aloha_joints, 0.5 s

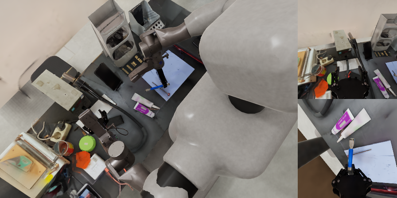R joints 48 31 -90 -75 29 67 47, 261 -137 96, -41 5 -91, 79 -48 -38, 15. L joints 36 14 4 -121 -9 28 0, 367 220 231, 82 -15 -56, -16 -99 2, 70. Camera 56 219 1112, 20 -23 -95, -76 -65 0
[0.633, 0.245, 0.061, -2.115, -0.163, 0.492, 0.003, 1.00, 0.838, 0.537, -1.564, -1.315, 0.504, 1.176, 0.825, 0.21]

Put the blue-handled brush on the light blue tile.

[0.633, 0.245, 0.061, -2.115, -0.163, 0.492, 0.003, 1.00, 0.719, 0.705, -1.499, -1.456, 1.802, 0.968, -0.487, 0.00]
